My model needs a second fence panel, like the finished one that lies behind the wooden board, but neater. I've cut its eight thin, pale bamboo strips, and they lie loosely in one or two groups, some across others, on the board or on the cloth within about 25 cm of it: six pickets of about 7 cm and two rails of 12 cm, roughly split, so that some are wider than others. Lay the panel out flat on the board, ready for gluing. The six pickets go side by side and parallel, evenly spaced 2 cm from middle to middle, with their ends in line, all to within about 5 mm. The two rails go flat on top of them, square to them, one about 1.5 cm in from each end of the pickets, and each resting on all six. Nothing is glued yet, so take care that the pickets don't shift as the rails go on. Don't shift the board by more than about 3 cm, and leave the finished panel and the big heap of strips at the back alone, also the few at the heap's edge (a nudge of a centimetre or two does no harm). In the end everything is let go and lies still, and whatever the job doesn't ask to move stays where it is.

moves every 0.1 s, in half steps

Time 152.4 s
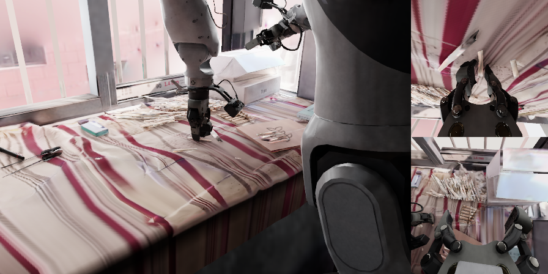C524 R544546530437555555567502574121e632543442 L500599468500600500467500406017e484478418

L502506499e512494511
L501506498500500500482e511492509
L499506498500502500483
L498504492498500501493
L498504494
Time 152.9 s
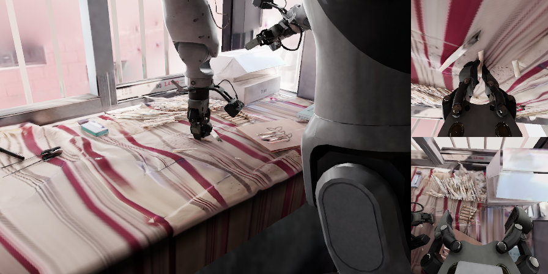C524 R544546530437555555567502574121e632543442 L500599469501600500467500406004e486477419

L500504494
L500504494
L498494494
L498486494
L499470496
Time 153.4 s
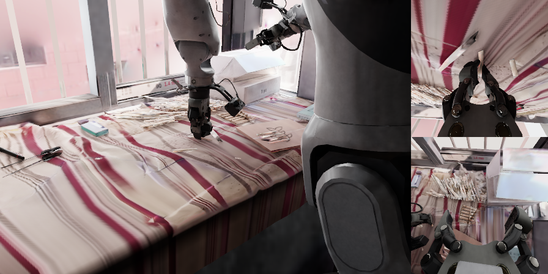C524 R544546530437555555567502574121e632543442 L500597467500600499466499406004e485475419

L498456501
L499468504
L499488504e503484503
Le506492505
hold
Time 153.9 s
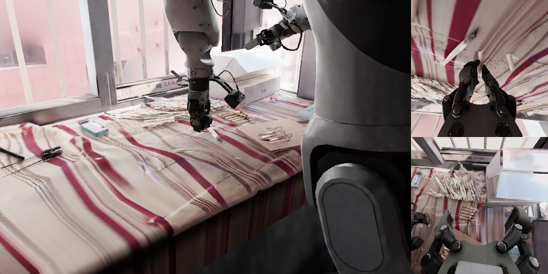C524 R544546530437555555567502574121e632543442 L500593468500600500467500406004e485470419

hold
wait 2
L525486505500486500497
L547472511500470500497
L567478515501470498497
L574492515502474499497
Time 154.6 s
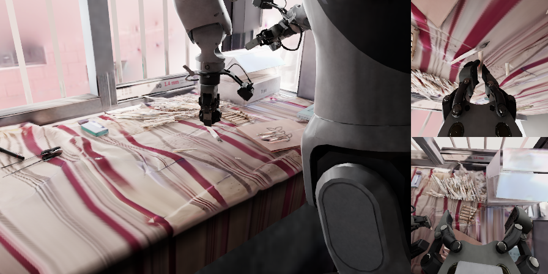C524 R544546530437555555567502574121e632543442 L509589470500600500486500401004e486470420

L569500512500480500497
L571502512499480498497
L570502516499476498497
L567502513499478498497
L567500513502478499497
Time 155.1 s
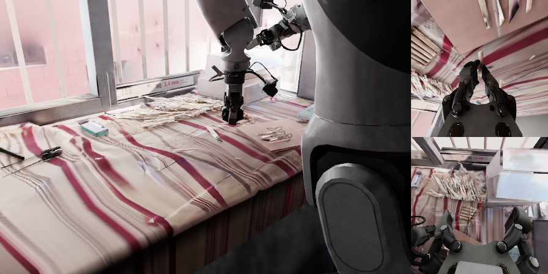C524 R544546530437555555567502574121e632543442 L526589473500600500507500400004e494474424

L569500514500476500497
L569500512499480498497
L564502512500476500497e520542504
L557502510500474500497e516548499
L556504506499478496497
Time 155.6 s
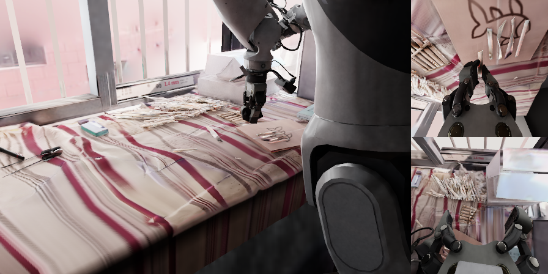C524 R544546530437555555567502574121e632543442 L541589476500600500528500404004e500481426

L540512507499480498497
L527518506499480498497
L521518502499484498497e510538493
L517514501500486500497e506538492
L515510500499490498497
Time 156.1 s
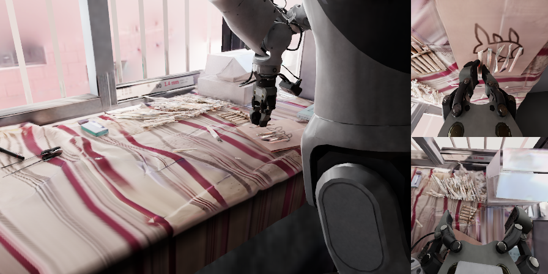C524 R544546530437555555567502574121e632543442 L547593477500600500542500409004e504489426

L504510501
L502512501
L502514499
L499512498e499524490
L499510498e498526488
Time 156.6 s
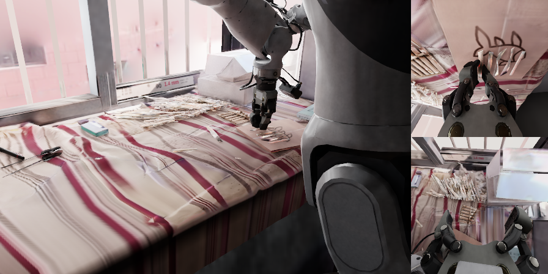C524 R544546530437555555567502574121e632543442 L547595477500600500542500409004e505492425

L501512498
L500508500
hold
hold
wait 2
L500500500500500500514
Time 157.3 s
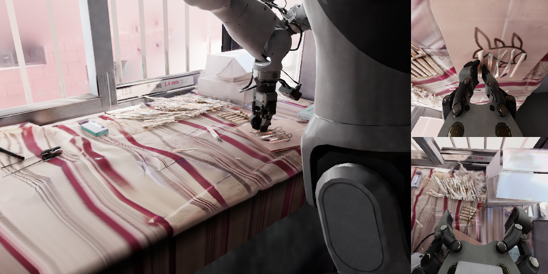C524 R544546530437555555567502574121e632543442 L547596477501600500543500410005e505494425

L500500500500500500507
hold
hold
hold
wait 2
L500488500
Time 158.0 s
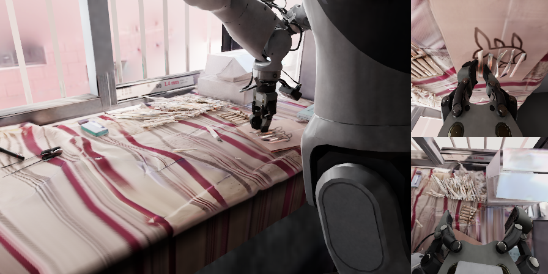C524 R544546530437555555567502574121e632543442 L547596477501600500543500410011e504493424

L500476500
L476464491500502500507
L450460480500506500507
L431474473500506500505e427488468
L430488471500504500500e432498462
